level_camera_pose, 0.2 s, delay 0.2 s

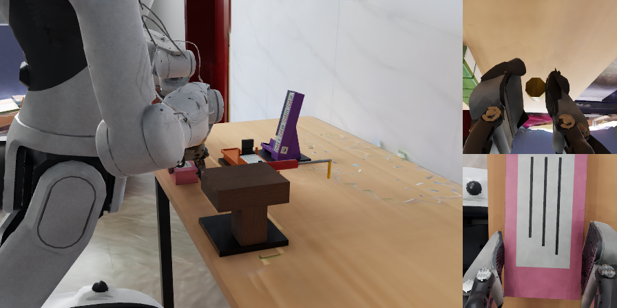R -124 415 1156, -21 78 59, 94 0 34, 64. L -194 402 1431, -14 94 30, -90 0 -43, 15. Camera 442, 0 31 95, 100 0 0
R469604539479578559594500534064 L451600608486594530410500457015

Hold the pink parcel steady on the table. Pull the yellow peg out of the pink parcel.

R469604539479578559594500534023 L451604609484593533410500457000
